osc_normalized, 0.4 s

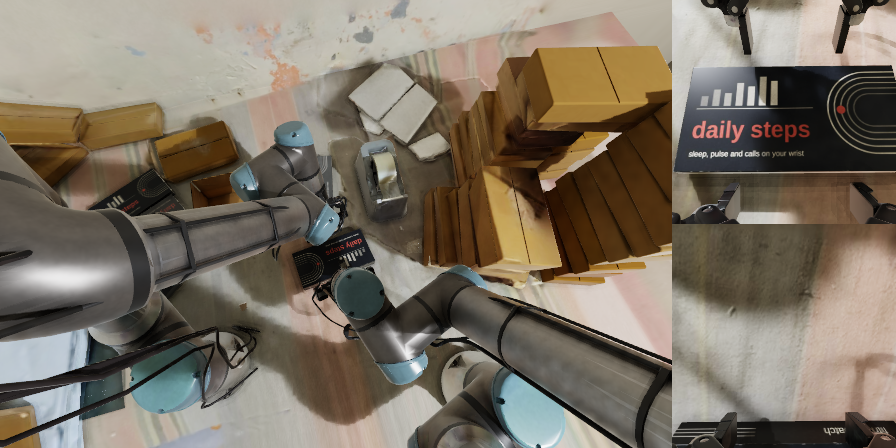R 218 17 21, 23 11 -97, -42 91 0, 87. L 346 75 12, -38 -18 -91, -43 90 0, 87. Camera 81 2 761, 37 5 -93, 7 -100 -3

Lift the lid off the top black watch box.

[0.004, 0.004, -0.042, 0.000, 0.000, 0.000, -0.99, -0.015, -0.002, -0.036, 0.000, 0.000, 0.000, -1.00]
